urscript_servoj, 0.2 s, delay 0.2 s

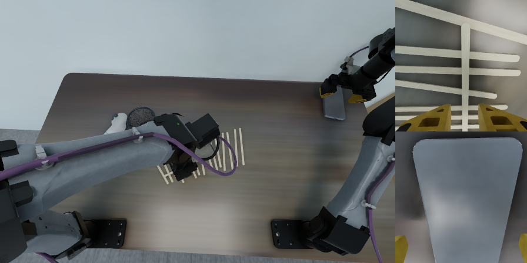R joints -25 151 143 -83 0 -12, 450 -519 33, -2 1 -100, -22 -98 0, 93. L joints -54 106 68 -53 0 10, 190 52 32, -1 0 -100, -90 -44 0, 19. Camera 75 11 573, 39 -1 -92, 0 -100 1
servoj([-0.4365, 2.6343, 2.4964, -1.4532, -0.0026, -0.2158]) # right
rq_move(1) # right
servoj([-0.9347, 1.8473, 1.1915, -0.9227, -0.0009, 0.1762]) # left
rq_move(203) # left

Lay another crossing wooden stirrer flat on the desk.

servoj([-0.4353, 2.6298, 2.4895, -1.4498, 0.0006, -0.2175]) # right
rq_move(0) # right
servoj([-0.9352, 1.8557, 1.1793, -0.9000, 0.0004, 0.1731]) # left
rq_move(202) # left
